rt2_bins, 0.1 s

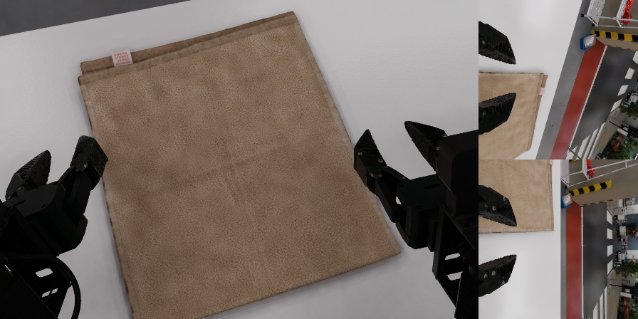R 477 -211 104, 89 1 -45, 1 -100 -1, 46. L 535 166 109, 83 -18 -53, 2 -94 35, 47. Camera 153 44 837, 41 -9 -91, -22 -98 0

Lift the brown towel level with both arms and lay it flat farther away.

0 128 129 126 128 129 128 127 128 127 126 128 129 128 129
